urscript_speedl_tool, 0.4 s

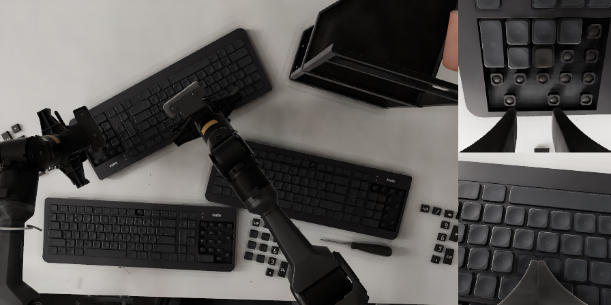R -82 847 23, -33 84 43, 80 0 60, 0. L -334 830 -69, 1 100 -1, 45 -1 -89, 30. Camera 872, -2 99 -10, 100 2 0

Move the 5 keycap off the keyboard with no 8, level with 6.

speedl(in_tool([0.000, 0.000, 0.000, 0.00, 0.00, 0.00]), a=5) # right
rq_move(255) # right
speedl(in_tool([0.074, 0.015, 0.036, 0.00, 0.00, 0.00]), a=5) # left
rq_move(176) # left
